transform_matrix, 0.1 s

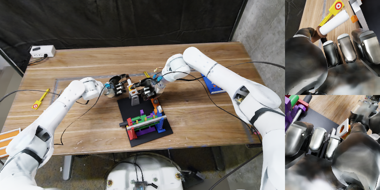R 569 32 121, 1 96 -26, 1 26 96, 31, tips -19 -145 239, -18 -188 241, 3 -143 142, 23 -147 143, 40 -148 124. L 687 56 80, 47 -88 0, -2 -1 -100, 18, tips -41 153 230, -41 180 230, -19 151 138, 1 153 133, 18 163 120. Camera 34 36 875, 55 -5 -83, -10 -100 0
right matrix: -1.000 0.009 0.008 0.569 0.010 0.265 0.964 0.032 0.007 0.964 -0.265 0.121; gripper: 0.031; thumb: -0.019 -0.145 0.239; index: -0.018 -0.188 0.241; middle: 0.003 -0.143 0.142; ring: 0.023 -0.147 0.143; little: 0.040 -0.148 0.124
left matrix: -0.882 -0.016 0.471 0.687 -0.471 -0.012 -0.882 0.056 0.020 -1.000 0.003 0.080; gripper: 0.018; thumb: -0.041 0.153 0.230; index: -0.041 0.180 0.230; middle: -0.019 0.151 0.138; ring: 0.001 0.153 0.133; little: 0.018 0.163 0.120

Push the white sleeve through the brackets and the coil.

right matrix: -0.998 -0.048 0.032 0.568 0.018 0.256 0.966 0.028 -0.054 0.965 -0.255 0.111; gripper: 0.000; thumb: -0.019 -0.144 0.239
left matrix: -0.882 -0.016 0.472 0.687 -0.472 -0.012 -0.882 0.056 0.020 -1.000 0.003 0.080; gripper: 0.000; thumb: -0.041 0.152 0.230
